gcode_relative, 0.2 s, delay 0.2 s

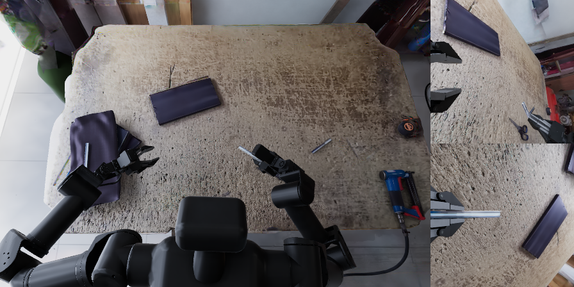R 413 -170 135, 48 42 -77, 83 -50 24, 13. L 389 249 185, 55 -67 -50, -83 -50 -25, 39. Camera 20 -13 1244, 37 2 -93, 5 -100 0

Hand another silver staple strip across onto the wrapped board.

T1 G91 G1 X1.7 Y54.9 Z11.4 A-0.9 B-1.4 C9.4 S0.0
T2 G91 G1 X4.2 Y-42.1 Z3.9 A2.2 B-1.0 C-9.7 S40.0
